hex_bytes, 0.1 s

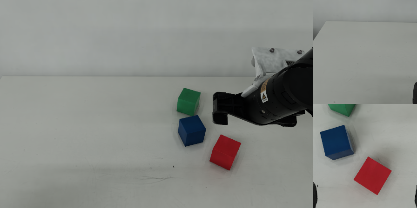R 165 354 338, -6 85 52, 100 6 1, 89. L -281 371 161, -9 26 96, 100 1 9, 89. Camera 525, 1 69 72, 100 -2 0

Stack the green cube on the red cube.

89271C8DB74A7EF8A4000800800800800800800000
